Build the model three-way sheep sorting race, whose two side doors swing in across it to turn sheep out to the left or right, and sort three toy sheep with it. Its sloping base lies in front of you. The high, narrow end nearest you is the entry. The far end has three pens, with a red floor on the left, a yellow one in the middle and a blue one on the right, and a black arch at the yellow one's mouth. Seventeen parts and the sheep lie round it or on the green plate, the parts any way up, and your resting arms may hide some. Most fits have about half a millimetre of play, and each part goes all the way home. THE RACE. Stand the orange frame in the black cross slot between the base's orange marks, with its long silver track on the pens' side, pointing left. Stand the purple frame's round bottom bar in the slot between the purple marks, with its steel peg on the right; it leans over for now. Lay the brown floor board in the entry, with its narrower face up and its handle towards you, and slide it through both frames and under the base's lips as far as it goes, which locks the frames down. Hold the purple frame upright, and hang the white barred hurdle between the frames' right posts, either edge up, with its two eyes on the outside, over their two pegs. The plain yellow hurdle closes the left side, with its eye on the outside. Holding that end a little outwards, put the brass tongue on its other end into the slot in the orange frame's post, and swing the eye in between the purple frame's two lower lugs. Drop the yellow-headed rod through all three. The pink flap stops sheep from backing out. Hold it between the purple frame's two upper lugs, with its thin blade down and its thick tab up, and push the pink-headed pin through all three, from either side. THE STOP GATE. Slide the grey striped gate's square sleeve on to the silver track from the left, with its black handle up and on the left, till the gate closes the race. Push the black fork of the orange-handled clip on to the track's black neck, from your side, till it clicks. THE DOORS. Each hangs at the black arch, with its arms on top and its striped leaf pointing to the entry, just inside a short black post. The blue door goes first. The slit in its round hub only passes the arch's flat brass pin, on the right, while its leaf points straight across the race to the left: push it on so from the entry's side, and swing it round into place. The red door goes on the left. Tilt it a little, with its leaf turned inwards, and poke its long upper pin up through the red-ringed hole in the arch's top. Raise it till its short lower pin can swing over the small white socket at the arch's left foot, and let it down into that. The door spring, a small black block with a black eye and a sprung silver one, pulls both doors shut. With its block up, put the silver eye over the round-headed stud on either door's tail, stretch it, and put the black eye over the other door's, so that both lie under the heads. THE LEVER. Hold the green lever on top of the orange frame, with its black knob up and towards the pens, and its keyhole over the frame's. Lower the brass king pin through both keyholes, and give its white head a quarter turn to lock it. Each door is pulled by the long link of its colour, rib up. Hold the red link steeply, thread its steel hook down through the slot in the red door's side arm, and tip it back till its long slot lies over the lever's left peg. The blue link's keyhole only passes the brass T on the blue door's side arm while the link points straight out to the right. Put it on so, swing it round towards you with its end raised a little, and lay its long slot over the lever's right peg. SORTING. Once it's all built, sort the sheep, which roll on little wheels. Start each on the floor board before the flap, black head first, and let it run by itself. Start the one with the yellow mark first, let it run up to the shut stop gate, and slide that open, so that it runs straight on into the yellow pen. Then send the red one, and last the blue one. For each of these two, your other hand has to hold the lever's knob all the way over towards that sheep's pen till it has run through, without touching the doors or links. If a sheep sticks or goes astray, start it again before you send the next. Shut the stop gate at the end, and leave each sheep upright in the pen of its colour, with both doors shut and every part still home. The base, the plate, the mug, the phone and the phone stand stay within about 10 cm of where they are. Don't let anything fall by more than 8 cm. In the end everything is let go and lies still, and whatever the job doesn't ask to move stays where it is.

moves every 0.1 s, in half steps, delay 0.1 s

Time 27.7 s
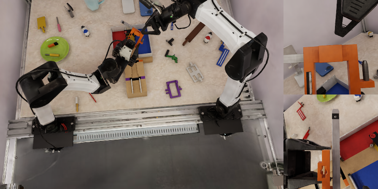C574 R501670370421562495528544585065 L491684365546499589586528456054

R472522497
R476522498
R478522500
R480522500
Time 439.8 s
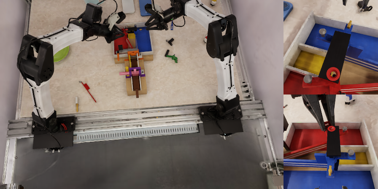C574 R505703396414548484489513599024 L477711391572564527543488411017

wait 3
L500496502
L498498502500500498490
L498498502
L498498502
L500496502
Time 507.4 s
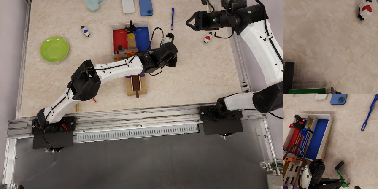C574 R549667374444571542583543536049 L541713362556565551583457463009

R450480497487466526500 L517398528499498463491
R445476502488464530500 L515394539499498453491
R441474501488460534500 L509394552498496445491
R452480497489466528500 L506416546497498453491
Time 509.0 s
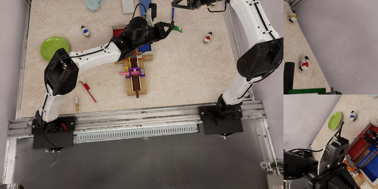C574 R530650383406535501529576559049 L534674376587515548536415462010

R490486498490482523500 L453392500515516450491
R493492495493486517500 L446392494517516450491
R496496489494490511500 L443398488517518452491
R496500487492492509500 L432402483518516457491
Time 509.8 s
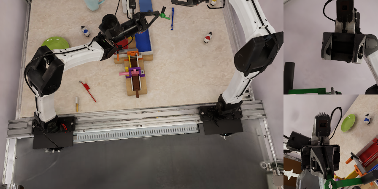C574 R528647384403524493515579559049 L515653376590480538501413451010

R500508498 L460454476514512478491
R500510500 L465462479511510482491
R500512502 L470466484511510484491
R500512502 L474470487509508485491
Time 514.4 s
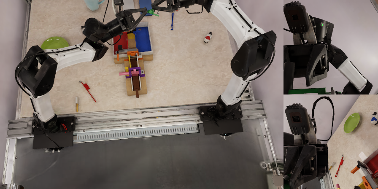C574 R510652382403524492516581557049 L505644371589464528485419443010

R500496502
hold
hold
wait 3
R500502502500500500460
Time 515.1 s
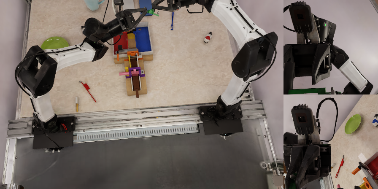C574 R510651381403524492515580558049 L505644371589464528485419443010

R500502502500500500460
R500502502500500500471
R496498497500498500493 L502508502
R496500497500498500494 L502508502
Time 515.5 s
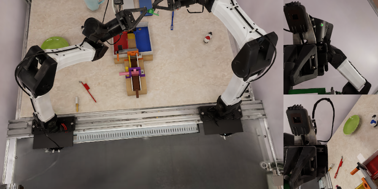C574 R511651382403525494516579559012 L505643370589462527484420442010

R498500498498498500494 L502508502
L502508502
L502508502
L502508502
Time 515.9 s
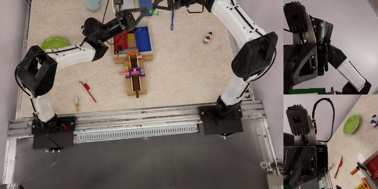C574 R511651382403525494516579559012 L505643370589462527484420442010

L502508500
L502508500
L502508500
L502508500
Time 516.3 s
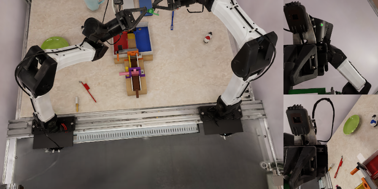C574 R511651382403525493516579559012 L505643371588462527484420442010

L502508500
L502508500
L502506500
L502506500
L502508500
L502506500
L502506500498500502514
L502506500498500502512
L502506500498500502511
L498496498
R498496500 L496496497
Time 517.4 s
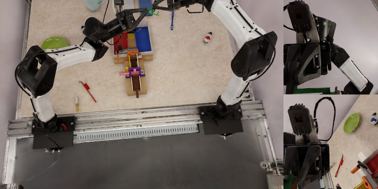C574 R511651382404525493517580557012 L505644371589464528485419444021

R498494500 L496496497
R500494500 L475506491
R500496502 L456518484
R500494502 L446542494494496509500
R504492503 L443556512487492516500
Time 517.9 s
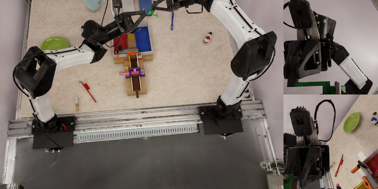C574 R510652381404525492516580557012 L502648369589466529487418445021

R503494505 L453556532481488525500
R504498509 L465532534485488528500
R504500509 L472514529487488528500
R504502509 L475514528486488530500
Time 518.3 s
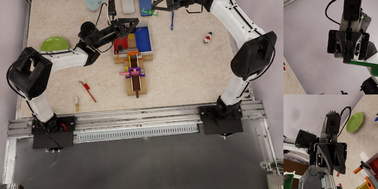C574 R510650381403524490514580558012 L496664375591488539506409459021

R505502507 L471524527486486534519
R503502507 L469530527483486536519
R501502504 L461526521483488536513
R503502505 L458520517485488536500
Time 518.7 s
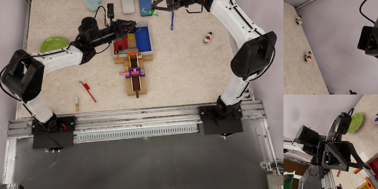C574 R510650381403524490514580558012 L492674377589511544526408472039

R501502504 L453514510486490534500
L451512503488492534500
L448514495486494534500
L443516489485496536500
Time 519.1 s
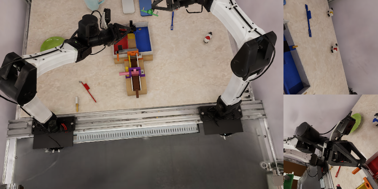C574 R510651381403525492515580558012 L485685377581537545547413487040

L440516483483498536500
L439514479484498534500
L456496486492500523500
L457496482492500521500
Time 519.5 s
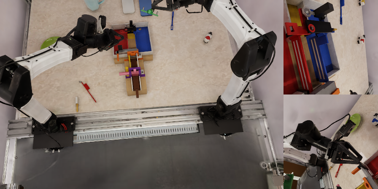C574 R510651381403525492516580558012 L475695372570560539565424500040

L455496478492502521500
L462486485495502515500
L457488480493502517500
L454492475490504519500
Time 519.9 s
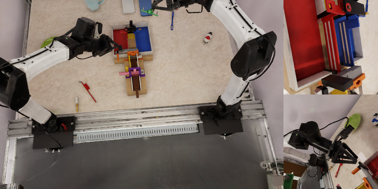C574 R510651381403525492516580558012 L468701366560573532575435507040

L459490478491504515500
L454490471491504517500
L453490467489504518500
L459488470491504517500
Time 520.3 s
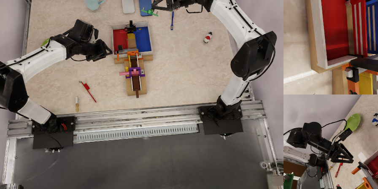C574 R510651381403525492516580558012 L460706359551583523583446512040

L454492463487504516500
L449496458485506517500
L452494461487504516500
L449494454485506517500
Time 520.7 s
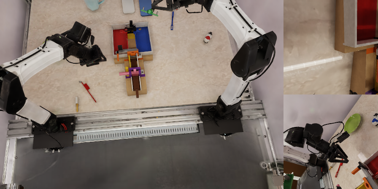C574 R510651381403525492516580558012 L452708351541590512589458515040

L447496447480506519500
L449500448481506517500
L446498441478506518500
L443498435476508518500
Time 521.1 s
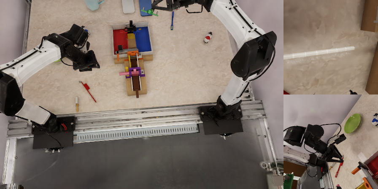C574 R510651381403525492516580558012 L443710342529596499594471516040

L446494437477508516500
L445492433474508518500
L444488429472508517500
L448488431475506516500
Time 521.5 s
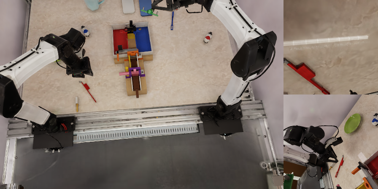C574 R510651381403525492516580558012 L436710333521597488597481514040

L446482429473506515500
L451480436475506514500
L458480443477504512500
L464480451480504511500
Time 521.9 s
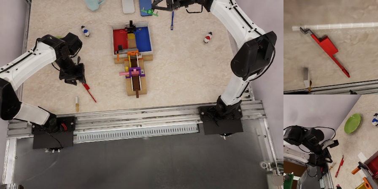C574 R510651381403525492516580558012 L428709323511596475599492512040

L470482456482502507500
L474482463485502505500
L479482470487500504500
L484484477489500504500
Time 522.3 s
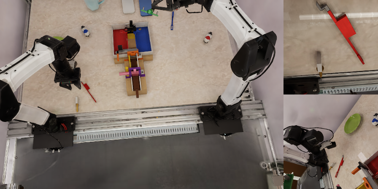C574 R510651381403525492516580558012 L423707317505594466600498509040

L488486479491500502500
L487486481491500502500
L489486482491498502500
L489486482491498502500
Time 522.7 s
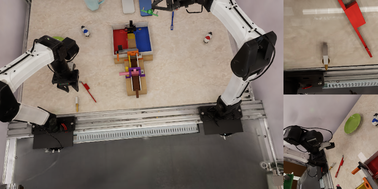C574 R510651381403525492516580558012 L422706314503593463600500508040

L492488486494498501500
L496490491
L497492495
L499492496
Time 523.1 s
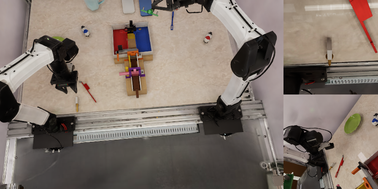C574 R510651381403525492516580558012 L420706313501592460600502507040

L500492498
L500494498
L502494498
L504496501
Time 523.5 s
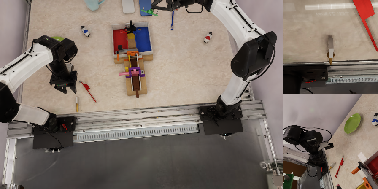C574 R510651381403525492516580558012 L420705312501592460600502508040

L504498501
L506498501
L506498503
L506498503
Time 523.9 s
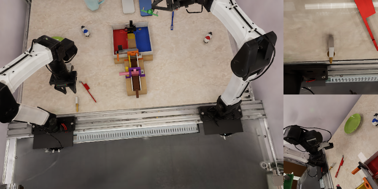C574 R510651381403525492516580558012 L420705312501591459600502508040

L504498503
L504498503
L501498504
L501498504
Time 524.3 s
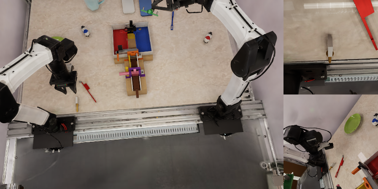C574 R510651381403525492516580558012 L420705312502591459600501508040

hold
hold
hold
hold
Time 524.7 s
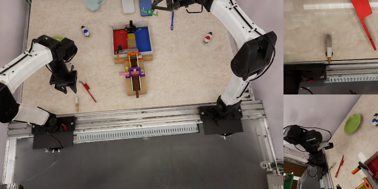C574 R510651381403525492516580558012 L420705312503592460600501508040

L502530511502502498500
L504558521507504497500
L506564523507506497500
L503576515502506500500
L501578508500508500500
L500578500500508500500
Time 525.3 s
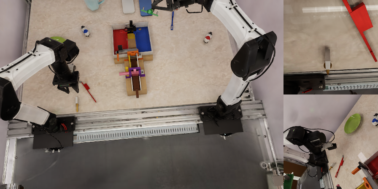C574 R510651381403525492516580558012 L421712314503592461600500508040

L499574496500508500500
L502556500502508500500
L503548496502508500500
L501544492502508500500
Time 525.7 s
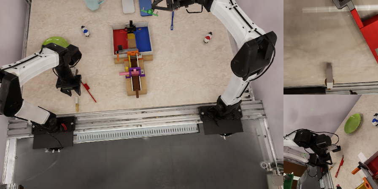C574 R510651381403525492516580558012 L421719314503592460600500508040

L498542487500506502500
L499538486498506502500
L500536488
L500536488
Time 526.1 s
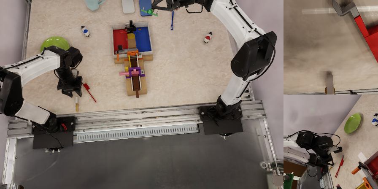C574 R510651381403525492516580558012 L421722313503592461600500507040

L499534484498506502500
L497532481498506502500
L497528483497504504500
L499524486
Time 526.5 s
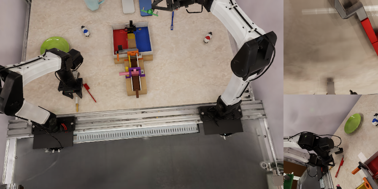C574 R510651381403525492516580558012 L420725311503592460600500506040

L500520490
L500518490
L498518489
L498518489
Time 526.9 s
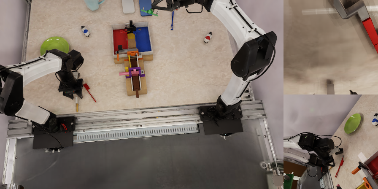C574 R510651381403525492516580558012 L421726311503592461600500506040

L498516491
L499510496
L498504500
hold
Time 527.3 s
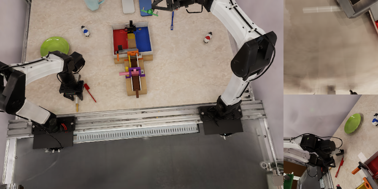C574 R510651381403525492516580558012 L421728310501591459600501505040

hold
L498498500500502500460
L498498500500502500460
L498498500500500500476
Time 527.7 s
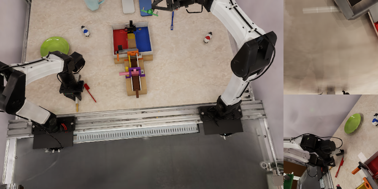C574 R510651381403525492516580558012 L421728310501591460600501505016

L498498500500500500493
L498498500500500500493
L498498500500500500493
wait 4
R483524505517496497490 L498472498498504500493
R466548510533490496490 L498444498498506500493
R466548510531492496490 L498444498498506498493
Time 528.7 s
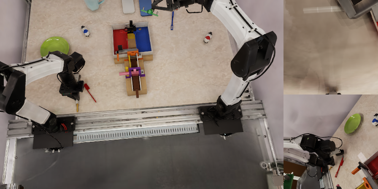C574 R510651381403525492515578561012 L420726309500591459600502505007

R455572514540488491490 L514438523510514490493
R444596516543486486490 L525442539519522483493
R436618519550484483490 L537448556528532479493
R432626518552480481490 L545454567535536474493
